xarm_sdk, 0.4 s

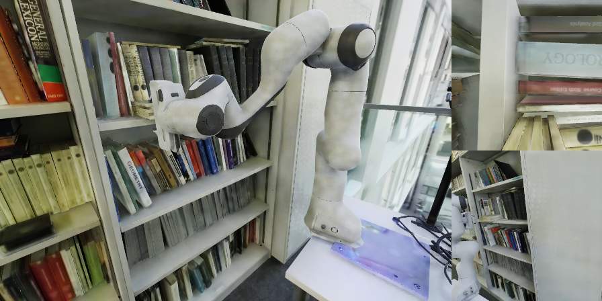R 408 470 465, 100 -4 -7, 7 0 100, 77. Camera -205 783 573, 66 -68 -33, -72 -69 -1
arm.set_servo_cartesian([408.5, 470.0, 465.3, 94.3, 0.4, 87.6])
arm.set_gripper_position(841)

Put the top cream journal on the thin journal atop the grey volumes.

arm.set_servo_cartesian([464.1, 492.1, 448.3, 95.3, 0.0, 87.2])
arm.set_gripper_position(850)
